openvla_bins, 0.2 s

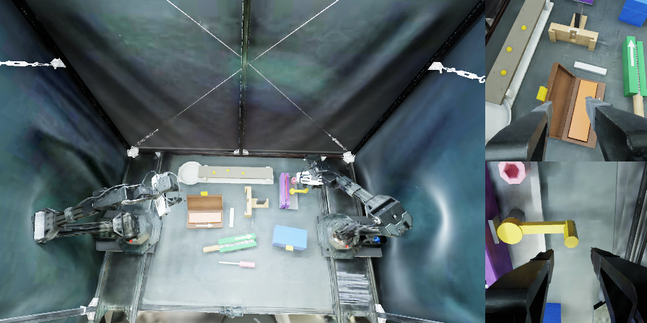R 317 126 1210, -1 44 90, 100 5 -2, 33. L -236 130 978, 71 7 70, 32 86 -41, 30. Camera 1239, 2 -44 -90

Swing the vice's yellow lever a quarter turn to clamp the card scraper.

128 131 135 129 127 129 139 128 128 128 128 128 128 121
